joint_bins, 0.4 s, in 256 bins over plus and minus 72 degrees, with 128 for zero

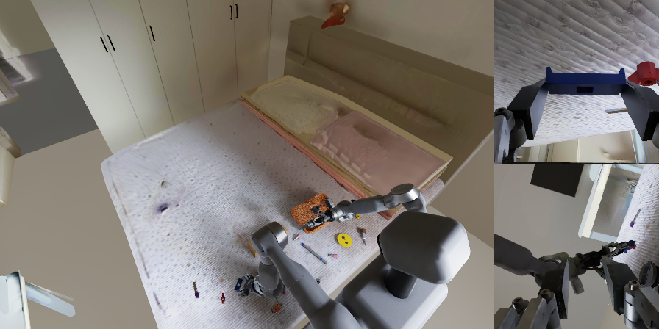R joints 0 33 -82 72 116 -11 -72, 441 -130 259, 17 99 4, 40 -3 -91, 33. L joints -38 -91 148 -105 -35 41 -8, 454 277 69, 53 25 -81, -52 85 -7, 62. Camera 41 520 1495, 56 -40 -73, -58 -81 0

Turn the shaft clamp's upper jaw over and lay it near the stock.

128 128 129 128 128 128 128 99 130 128 127 132 131 128 133 122
